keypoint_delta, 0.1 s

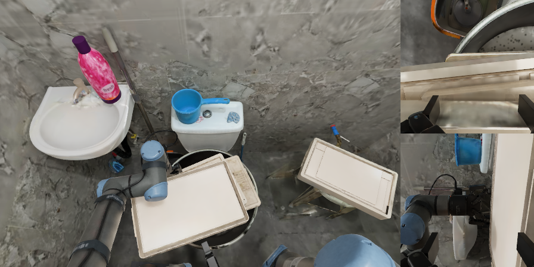R -19 855 23, -40 0 91, 0 100 0, 87. L -189 951 293, 0 100 0, 95 0 31, 88. Camera 1649, -3 87 48, 100 4 0

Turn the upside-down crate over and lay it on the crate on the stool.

R498518500500495500500504500 L500485500
